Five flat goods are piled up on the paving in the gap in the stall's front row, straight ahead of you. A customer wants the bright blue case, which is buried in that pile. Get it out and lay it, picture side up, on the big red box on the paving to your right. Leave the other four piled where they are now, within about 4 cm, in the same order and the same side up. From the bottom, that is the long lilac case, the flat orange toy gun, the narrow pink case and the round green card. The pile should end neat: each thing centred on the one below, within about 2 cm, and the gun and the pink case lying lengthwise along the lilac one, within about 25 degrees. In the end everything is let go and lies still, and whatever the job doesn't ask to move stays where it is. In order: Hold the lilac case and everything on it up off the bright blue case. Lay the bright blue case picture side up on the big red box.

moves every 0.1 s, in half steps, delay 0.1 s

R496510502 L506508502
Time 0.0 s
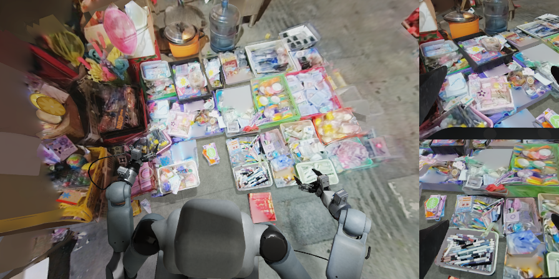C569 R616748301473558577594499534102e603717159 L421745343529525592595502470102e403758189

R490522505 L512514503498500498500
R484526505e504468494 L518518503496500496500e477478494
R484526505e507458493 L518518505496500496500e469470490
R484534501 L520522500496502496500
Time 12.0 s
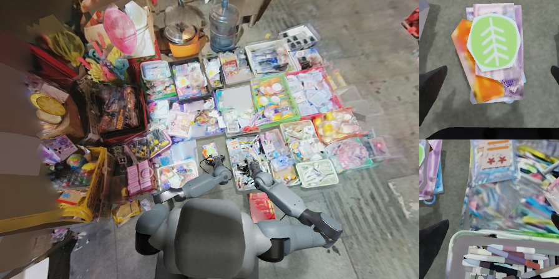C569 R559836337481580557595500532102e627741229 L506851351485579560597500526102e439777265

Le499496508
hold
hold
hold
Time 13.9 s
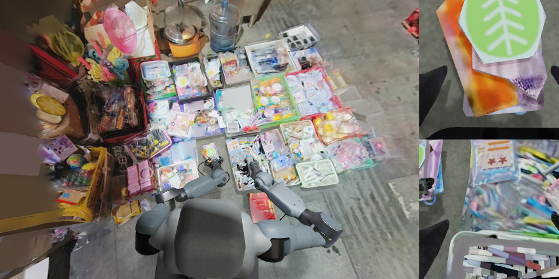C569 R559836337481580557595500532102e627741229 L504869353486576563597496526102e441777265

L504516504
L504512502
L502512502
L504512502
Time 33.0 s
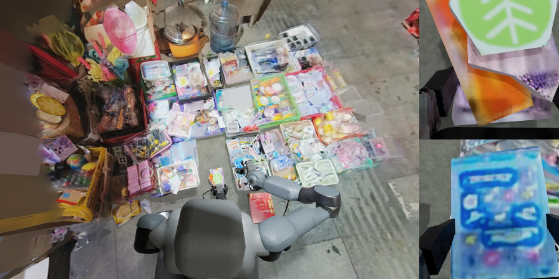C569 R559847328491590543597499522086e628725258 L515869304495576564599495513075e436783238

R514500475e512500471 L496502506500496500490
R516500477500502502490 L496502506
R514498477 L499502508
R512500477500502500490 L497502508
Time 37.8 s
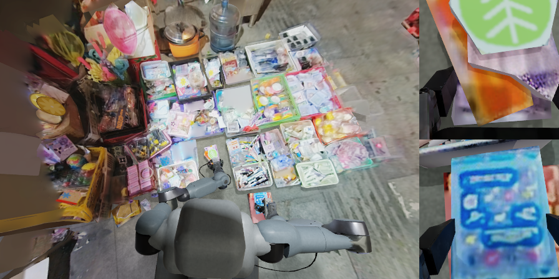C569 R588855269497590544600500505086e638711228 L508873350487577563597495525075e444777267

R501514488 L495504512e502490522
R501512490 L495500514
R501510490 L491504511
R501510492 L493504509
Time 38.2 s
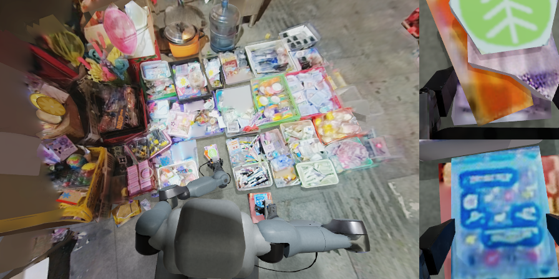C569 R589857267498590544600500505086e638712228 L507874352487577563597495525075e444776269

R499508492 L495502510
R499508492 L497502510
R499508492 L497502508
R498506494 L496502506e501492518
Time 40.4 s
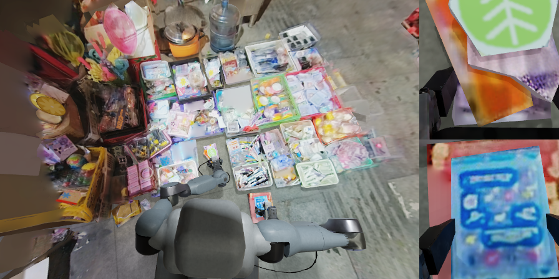C569 R590862264497590544600500506086e637716229 L507877354487576563597496525075e446774273

hold
L500502500
hold
R498500500500500500516 L500502500500500500526
R498500500500500500516 L502502498500500500526
R500500500500500500514 L502502498500500500523
R502498500500500498505 L502502498500500500507
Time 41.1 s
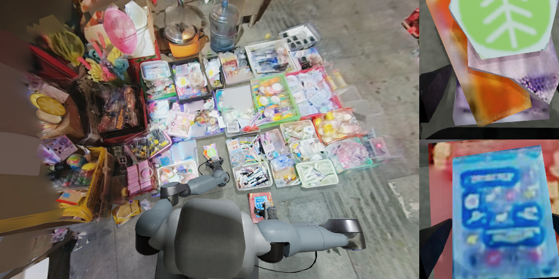C569 R590862264497590544600500506101e637716229 L507877354487576563597496526100e446774273

hold
hold
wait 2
R502486500 L500486498
R502472500 L500470500
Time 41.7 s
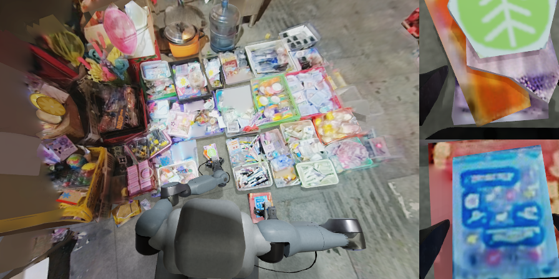C569 R590861264498590543600500506101e637714228 L506876354486576563596496526100e445774273

R500448498 L504442502
R498428494 L504420506
R499424482 L504412522490502495500
R498426474 L499414534475502490500
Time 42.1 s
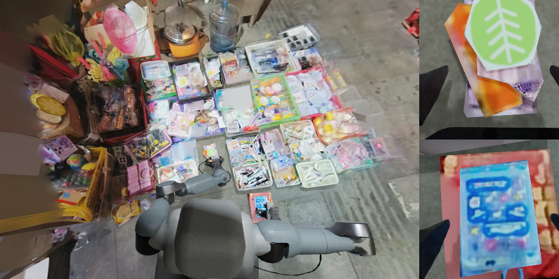C569 R590846261498590544600499506101e639704224 L505863354487581557597498525100e438772276

R496454478 L493434543483500491500
R495482488 L497464536496500494500
R498492496 L497492514494500496500
R502494496 L493492517494500498500
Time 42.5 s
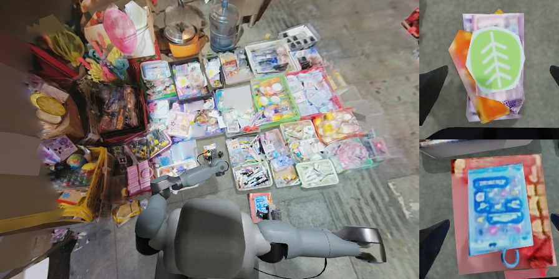C569 R590842259498590543600500506101e639698222 L505857359491586551597496525100e434769281

R502494496 L489490519496500498500
R502496496 L491492517496498498500
R502496496 L491492515496498498500e493486519
R500496496 L495492514e494484521
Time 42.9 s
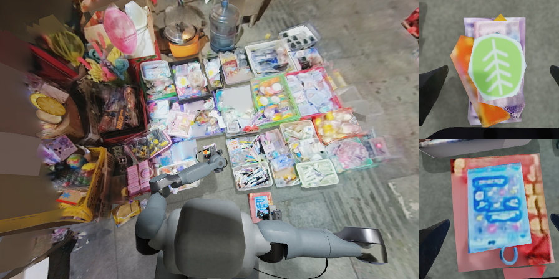C569 R590841259498590544600500506101e639697222 L504856361492587548596495526100e434767282

R500496496 L493492515498500500500
R500496498 L493494511496500500500
R502496498 L493494513496500498500
R502496498 L493496511
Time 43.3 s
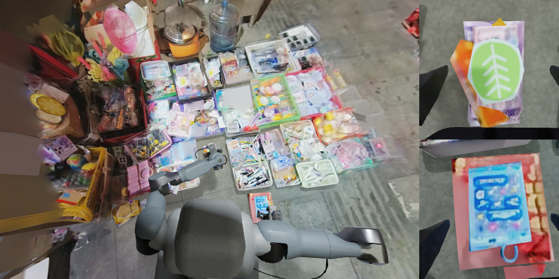C569 R590841258498590544600500506101e639696221 L503855363492588546597495526100e433765285

L493496511
L495496510496500500500
L493496513e495486518
L493494515498500498500e493484519
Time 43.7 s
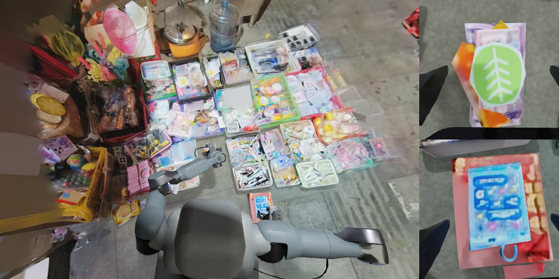C569 R590840258498590544600500506101e639696221 L503854364493589544596495526100e433764286

L493494513498500498500
L491496513496500500500
L495496508
L498496506
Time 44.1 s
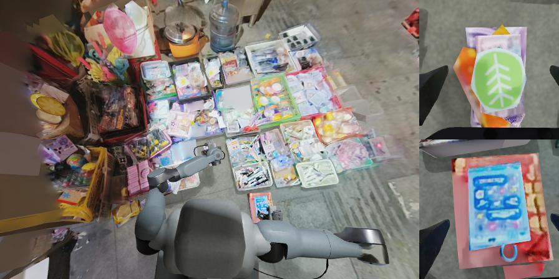C569 R590840258498590544600500506101e639696221 L501854366493590542597495526100e432763288

hold
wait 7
L495514510
L490530521
L480548528500502500500
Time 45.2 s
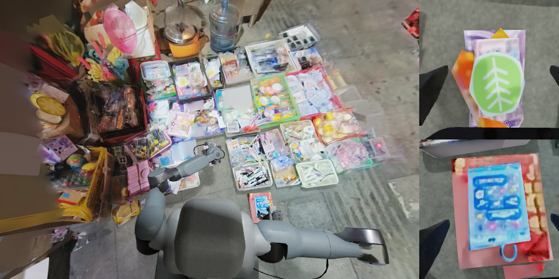C569 R590840258498590544600500506101e639696221 L501858369495590542597494525100e434762289

L476560530
L478546520
L487542509
L496544504
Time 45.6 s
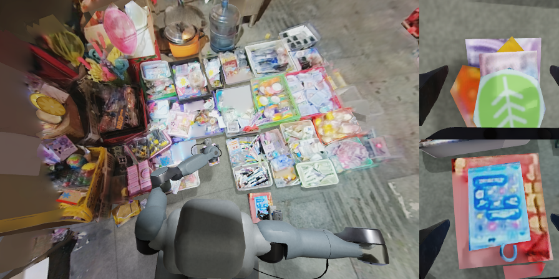C569 R590840258498590544600500506101e639696221 L499866373495590542597494524100e437763289

L494536500
L492528497
L496524498
L504516504
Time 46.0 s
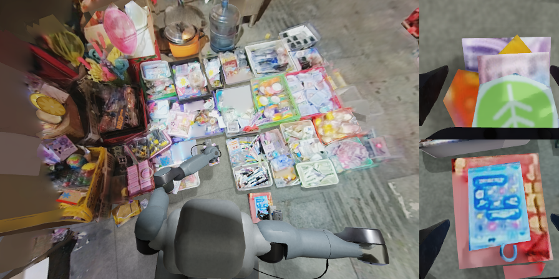C569 R590840258498590544600500506101e639696221 L499872373495590542597494525100e441763289

L509508509
L513500515
L509500515
L505502512
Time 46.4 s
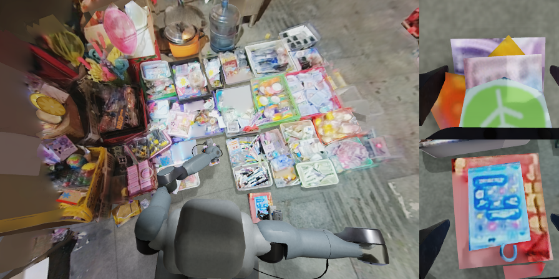C569 R590840258498590544600500506101e639696221 L501872375494591542597494525100e445763290

L503502508
L505500508
L507500509e511488513
L509500511e511488513
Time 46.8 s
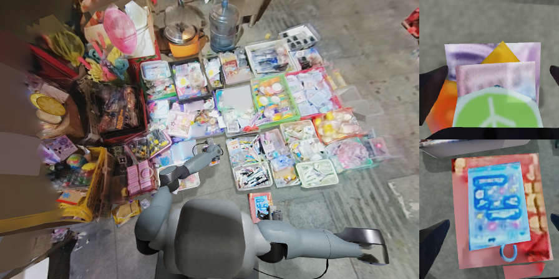C569 R590840258498590544600500506101e639696221 L502873376494591542597494525100e447762291

L503498510
hold
hold
hold
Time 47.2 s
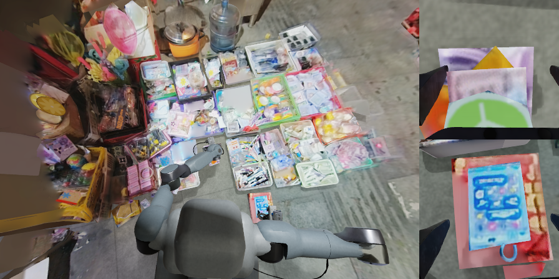C569 R590840258498590544600500506101e639696221 L503872378494590542597495524100e447761292

L486504495
L473504492
L470506482
L482506475
L498504470
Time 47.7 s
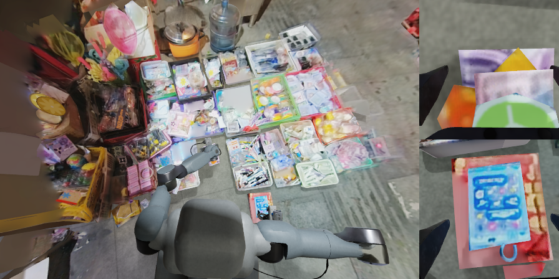C569 R590840258498590544600500506101e639696221 L497873375494590542597495525100e443762291

L506502469
L510502475
L507502481
L509500493
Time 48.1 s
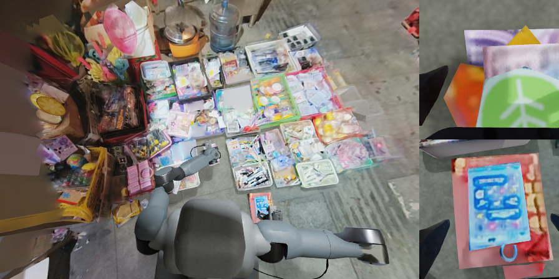C569 R590840258498590544600500506101e639696221 L498874371494590542597495525100e441763290

L512500503
L517500509
L515498513
L511498511
